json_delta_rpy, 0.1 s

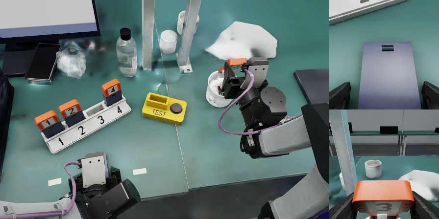R 420 -322 181, 100 -2 2, -2 -100 1, 53. L 218 95 13, 76 5 -65, 6 -100 -1, 74. Camera -1 -1 707, 49 -15 -86, -16 -98 8

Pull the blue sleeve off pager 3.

{"right": {"position": {"x": -1.5, "y": 1.2, "z": 5.9}, "rotation": {"roll": 1.2, "pitch": 0.7, "yaw": 0.3}, "grip": 0.13}, "left": {"position": {"x": -3.6, "y": 2.6, "z": 2.2}, "rotation": {"roll": 0.0, "pitch": 0.0, "yaw": 0.5}, "grip": 0.84}}
